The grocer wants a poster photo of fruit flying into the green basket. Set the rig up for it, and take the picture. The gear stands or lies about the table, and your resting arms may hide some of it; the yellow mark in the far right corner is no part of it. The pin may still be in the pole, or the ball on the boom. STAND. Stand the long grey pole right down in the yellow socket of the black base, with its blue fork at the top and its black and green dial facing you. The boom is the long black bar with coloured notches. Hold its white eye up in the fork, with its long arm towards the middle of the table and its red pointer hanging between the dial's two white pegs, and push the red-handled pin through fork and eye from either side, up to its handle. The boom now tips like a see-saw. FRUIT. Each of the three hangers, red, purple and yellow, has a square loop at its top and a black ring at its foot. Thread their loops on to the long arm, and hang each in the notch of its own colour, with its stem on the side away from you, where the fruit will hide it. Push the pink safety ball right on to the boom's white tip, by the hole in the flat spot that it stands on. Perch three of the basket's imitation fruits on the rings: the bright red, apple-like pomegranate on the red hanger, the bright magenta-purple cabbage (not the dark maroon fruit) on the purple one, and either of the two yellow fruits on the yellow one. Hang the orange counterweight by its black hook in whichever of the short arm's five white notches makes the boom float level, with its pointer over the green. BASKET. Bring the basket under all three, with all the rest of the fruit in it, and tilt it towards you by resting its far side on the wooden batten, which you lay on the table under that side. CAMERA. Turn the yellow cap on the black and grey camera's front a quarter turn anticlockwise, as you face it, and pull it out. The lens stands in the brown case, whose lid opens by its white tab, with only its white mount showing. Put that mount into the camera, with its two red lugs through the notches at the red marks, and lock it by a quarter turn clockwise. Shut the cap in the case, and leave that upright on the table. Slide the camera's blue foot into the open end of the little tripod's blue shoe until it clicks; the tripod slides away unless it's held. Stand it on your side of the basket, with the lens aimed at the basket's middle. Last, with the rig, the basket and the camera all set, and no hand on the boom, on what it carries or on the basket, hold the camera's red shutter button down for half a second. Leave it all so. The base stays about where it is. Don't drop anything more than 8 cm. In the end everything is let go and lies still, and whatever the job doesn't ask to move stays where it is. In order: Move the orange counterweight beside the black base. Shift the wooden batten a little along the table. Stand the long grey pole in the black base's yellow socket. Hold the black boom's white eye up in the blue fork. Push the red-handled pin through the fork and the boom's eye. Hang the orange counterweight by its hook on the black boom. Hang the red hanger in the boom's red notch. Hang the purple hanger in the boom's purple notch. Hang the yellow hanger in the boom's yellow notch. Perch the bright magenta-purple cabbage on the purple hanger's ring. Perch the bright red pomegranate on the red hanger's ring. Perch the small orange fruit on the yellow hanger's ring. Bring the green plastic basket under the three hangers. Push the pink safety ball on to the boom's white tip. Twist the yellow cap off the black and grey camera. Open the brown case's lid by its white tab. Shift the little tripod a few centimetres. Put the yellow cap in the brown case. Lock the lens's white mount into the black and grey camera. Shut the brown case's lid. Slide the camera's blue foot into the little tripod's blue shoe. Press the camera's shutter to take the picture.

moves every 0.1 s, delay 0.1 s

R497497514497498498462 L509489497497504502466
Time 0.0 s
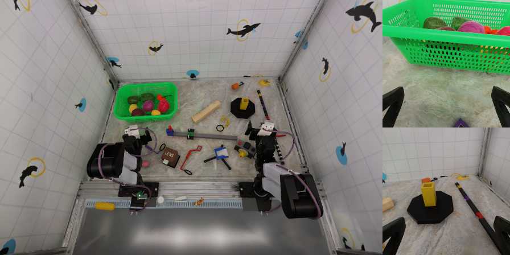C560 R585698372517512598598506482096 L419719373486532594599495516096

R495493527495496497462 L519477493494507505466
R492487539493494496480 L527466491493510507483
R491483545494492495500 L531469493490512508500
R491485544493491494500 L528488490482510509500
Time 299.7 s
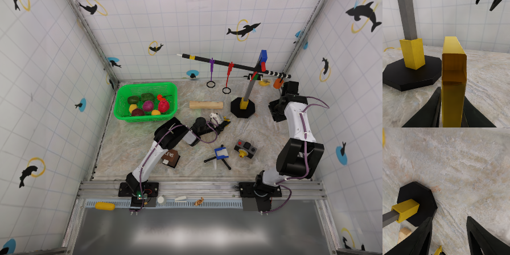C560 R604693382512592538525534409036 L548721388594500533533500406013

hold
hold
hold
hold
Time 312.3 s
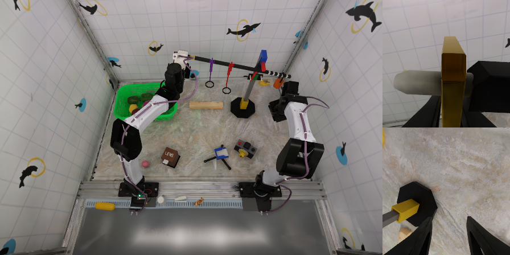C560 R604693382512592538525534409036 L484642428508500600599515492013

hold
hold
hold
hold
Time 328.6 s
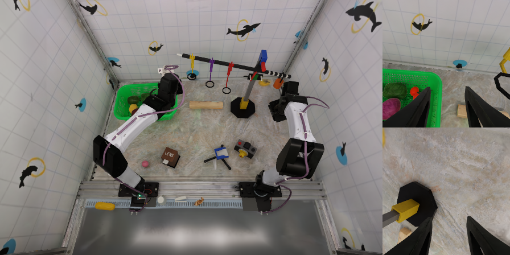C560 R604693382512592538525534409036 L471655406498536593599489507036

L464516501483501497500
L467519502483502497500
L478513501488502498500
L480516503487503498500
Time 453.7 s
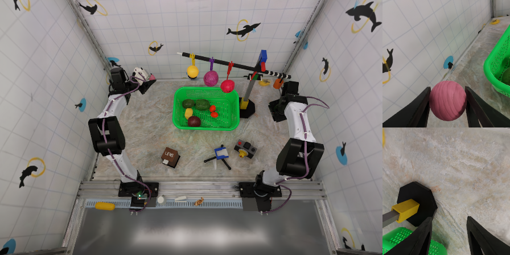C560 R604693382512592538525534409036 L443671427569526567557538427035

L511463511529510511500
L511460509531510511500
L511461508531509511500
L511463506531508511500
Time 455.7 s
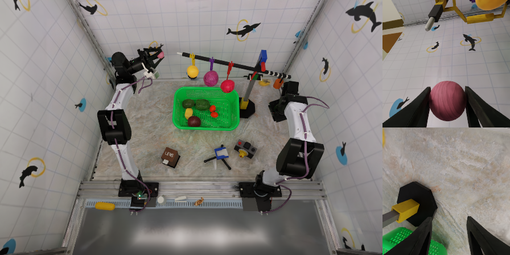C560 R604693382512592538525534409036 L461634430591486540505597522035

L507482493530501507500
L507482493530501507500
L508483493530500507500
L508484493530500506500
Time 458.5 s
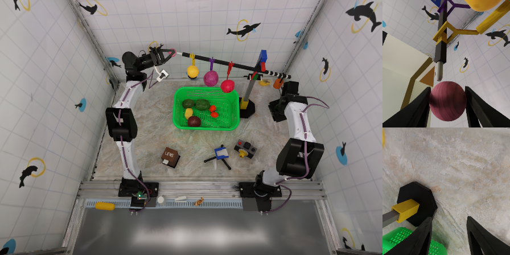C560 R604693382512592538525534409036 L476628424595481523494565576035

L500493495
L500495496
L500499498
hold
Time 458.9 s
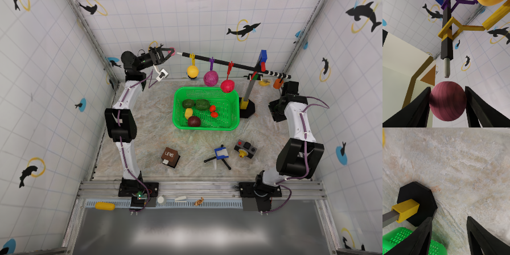C560 R604693382512592538525534409036 L476626423595480524494564577035

hold
L502501499
L503500499
L504500499
L506499499
L507500499
L507500499
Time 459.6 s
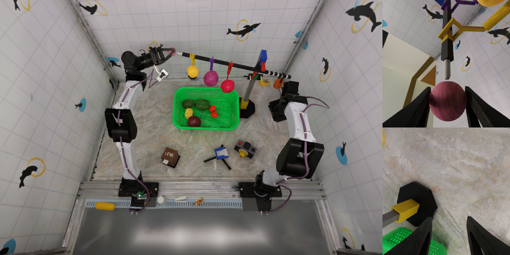C560 R604693382512592538525534409036 L477626423595480523494564577035

L506500499
L506500500
L506500500
L506500500
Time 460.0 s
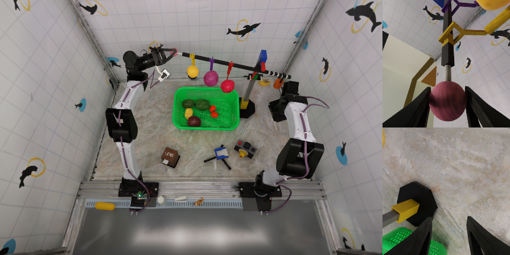C560 R604693382512592538525534409036 L479626423595481523495563577035

L506500500
L505500500
L503500499
L502500499
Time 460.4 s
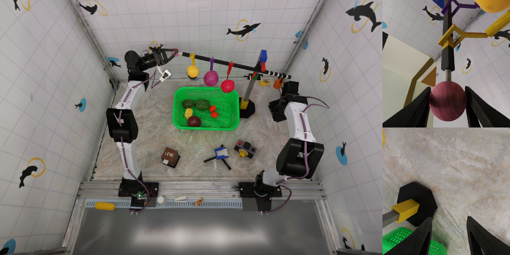C560 R604693382512592538525534409036 L480627423595481523494563577035

hold
hold
hold
hold
hold
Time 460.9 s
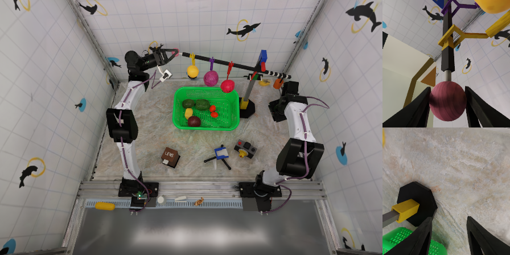C560 R604693382512592538525534409036 L480627423595481523494564577035

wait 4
L502500500
L504500500
L505501499
L506501499
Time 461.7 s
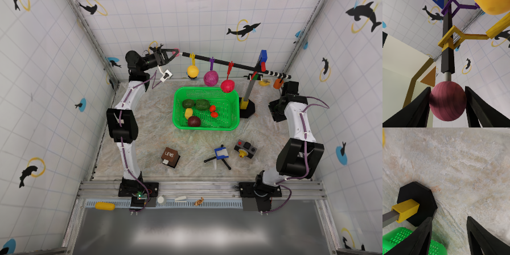C560 R604693382512592538525534409036 L481627422595481523494564577035

L506501499
L505501500
L505501500
L505501500
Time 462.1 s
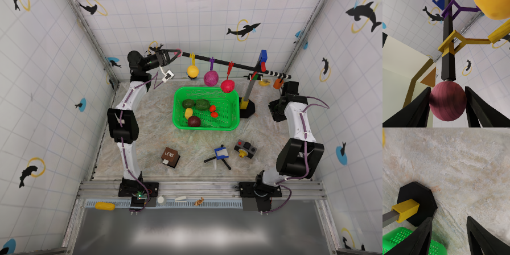C560 R604693382512592538525534409036 L483627422595481523494564577035

L505501500
L504501500
L502501500
L502501499
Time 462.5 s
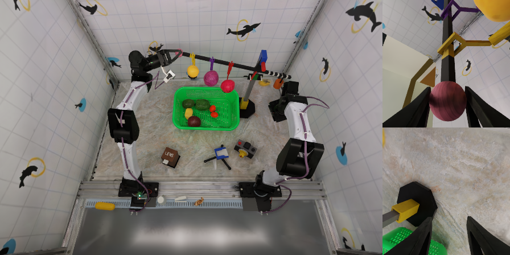C560 R604693382512592538525534409036 L484627422595480524494564577035

L502501499
L502501498
L502501499
L502501499
L502500499
L502500499
L502500499
L502500499
L502500499
L502500499
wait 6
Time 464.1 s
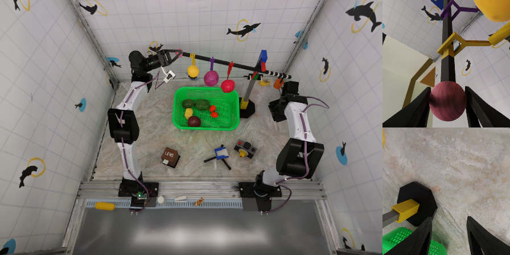C560 R604693382512592538525534409036 L484627422595480524494564577035

hold
hold
hold
hold
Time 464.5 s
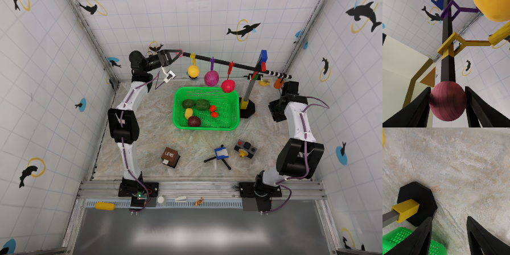C560 R604693382512592538525534409036 L484627422595480524494564577035

hold
hold
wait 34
R490499496499492497524 L500501500500500500540
R481499491497485494524 L500501500500500500540
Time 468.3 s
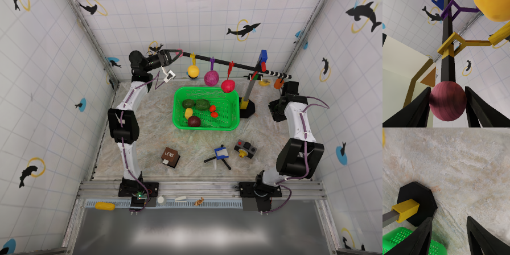C560 R604693382512592538526534410042 L485627422595481523494564577043

R474499486496478491513 L495501502500500500537
R471499482495475489500 L485501506499498500515
R474499479494474487500 L478502505499497500507
R477501478493474486500 L473503504499496499500
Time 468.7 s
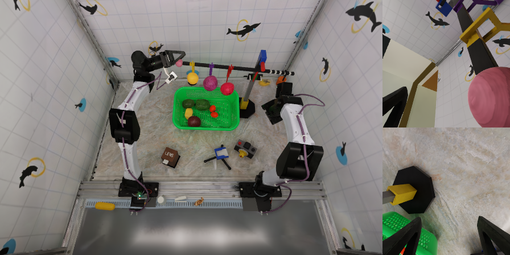C560 R596692380510592539545530416060 L487628420596482519497564577088

R479503477493474486500 L464505502499496499500
R481504476492474486500 L458507499498496498500
R483503477493475485500 L457504492496495497500
R484503477493474485500 L459500485495494496500
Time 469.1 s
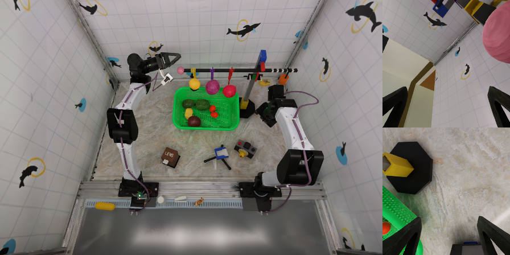C560 R588693376511592537567521429060 L481632421596483521495566575088

R485503477493474485500 L466498475491492495500
R487503477493474485500 L472497469488490495500
R487504478493474485500 L478502464484488495500
R488504477493474485500 L481506466481485495500
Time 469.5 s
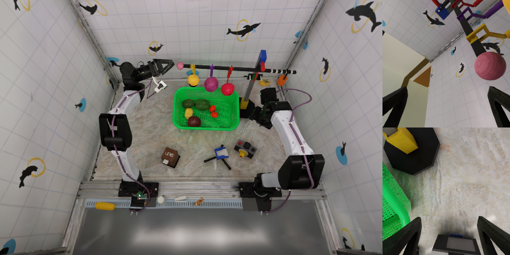C560 R581693372513592536587507451060 L474633409595484527494574567088

R493504482494482488500 L482508483484486496500
R495503482494483488500 L483516488482485497500
R495503482494482488500 L484526489480483499500
R496503483495484490500 L485530491480484499500
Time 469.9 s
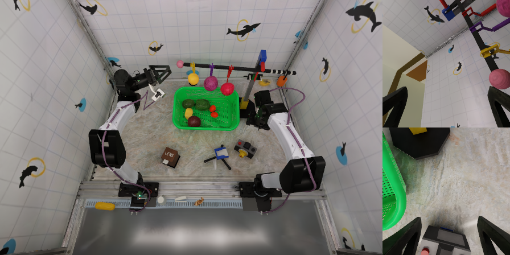C560 R578693369514593535594498466060 L472633399592486535490581558088

R496503483495482490500 L486527485482484501500
R496503483495481489500 L488528482482483503500
R496503484495483489500 L489532484482485503500
R495504483495482489500 L490535481481485504500
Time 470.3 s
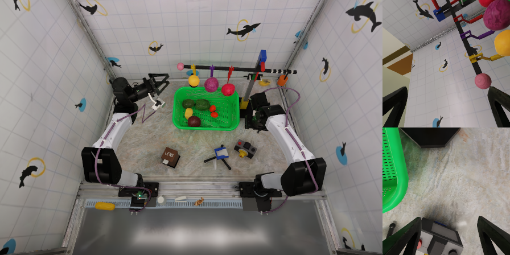C560 R574694366515592535598489485060 L470638388588495548483589541088

R496504483495482489500 L489539480480484505500
R497503483495483490500 L490541483481485506500
R498503484495482489500 L489541480481484507500
R498503483495481488500 L488542479480483508500
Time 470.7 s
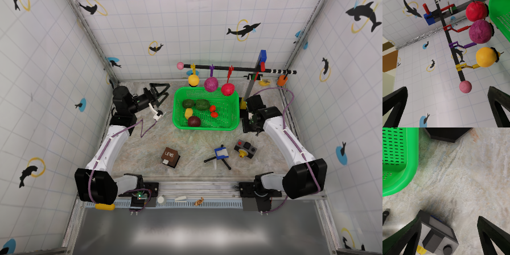C560 R572694364516592535598482502060 L470643379583505556476593527088

R498504484495483489500 L488543481481485507500
R498503483495482489500 L487544479481484508500
R499503484495481489500 L486547479480483508500
R500503484495483490500 L487545481481484508500
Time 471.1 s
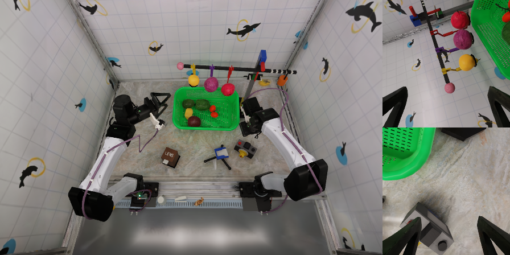C560 R569695362517592536595476517060 L470649370577517561469594513088

R500504484495482489500 L485545480480484507500
R499504484495481489500 L483547479479482507500
R499504484495482490500 L484545482480483506500
R500504484495481489500 L483546480479482505500
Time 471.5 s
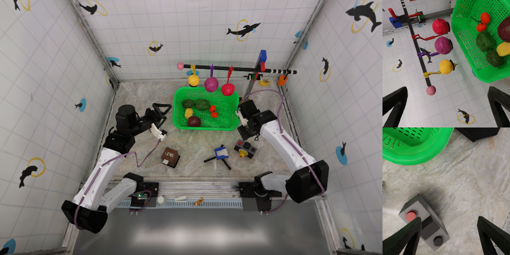C560 R566696359517592536588469537060 L470659359569534564460592494088

R500504484495480489500 L482546480479481505500
R501504485496482490500 L483544483480482504500
R501504485495482490500 L482544482480481504500
R501504484495480489500 L481546482480479504500
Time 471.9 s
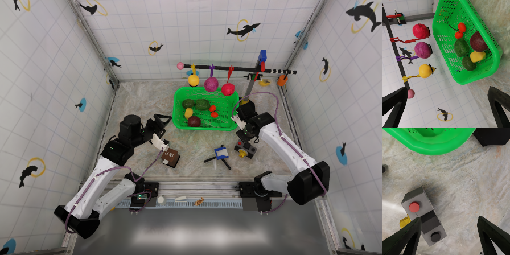C560 R565697356517592536578465552060 L468667350560547564457587476088

R501504485495482490500 L482542484482480504500
R502504485495481489500 L481543483482479504500
R502504485495481489500 L481544484482478504500
R502504486495482490500 L483542485483479503500
